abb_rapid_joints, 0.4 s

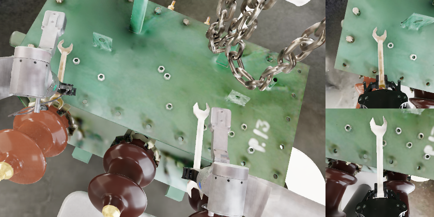R joints 66 43 -100 -120 132 14 -71, 313 -109 31, 25 4 -97, 17 -99 0, 16. L joints -60 64 84 -108 -136 23 65, 396 276 29, 26 6 -96, 23 -97 0, 15. Camera 142 49 849, 34 -4 -94, 30 -94 14
T_ROB_R: MoveAbsJ [66.1,43.1,-99.9,-119.7,131.9,13.6,-71.0], vmax, fine, tool0;
T_ROB_R: g_MoveTo 15.8;
T_ROB_L: MoveAbsJ [-60.0,63.7,84.2,-108.0,-136.1,23.0,64.5], vmax, fine, tool0;
T_ROB_L: g_MoveTo 15.3;

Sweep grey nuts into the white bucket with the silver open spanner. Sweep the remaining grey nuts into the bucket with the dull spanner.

T_ROB_R: MoveAbsJ [68.8,43.5,-102.9,-120.0,129.5,19.1,-66.4], vmax, fine, tool0;
T_ROB_R: g_MoveTo 0.0;
T_ROB_L: MoveAbsJ [-60.0,63.7,84.2,-108.0,-136.1,22.9,64.5], vmax, fine, tool0;
T_ROB_L: g_MoveTo 0.0;
